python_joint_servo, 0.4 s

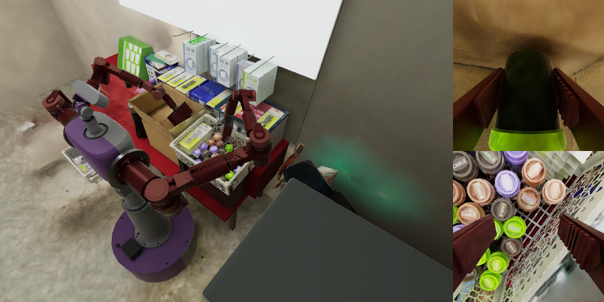R joints 11 62 -4 -76 107 83 -79, 540 -197 196, 1 23 -97, 80 58 15, 61. L joints -11 57 31 -99 -118 27 -149, 549 96 46, 14 -63 -76, 98 22 0, 43. Camera -185 -802 1137, 50 41 -76, 63 -77 0
right.servo_j([0.188, 1.082, -0.065, -1.327, 1.872, 1.452, -1.372])
right.gripper.move(0.061)
left.servo_j([-0.184, 0.998, 0.533, -1.719, -2.055, 0.469, -2.594])
left.gripper.move(0.043)

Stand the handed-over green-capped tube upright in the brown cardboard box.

right.servo_j([0.190, 0.880, -0.205, -1.462, 1.844, 1.442, -1.625])
left.servo_j([-0.181, 0.998, 0.532, -1.720, -2.057, 0.471, -2.593])
left.gripper.move(0.035)
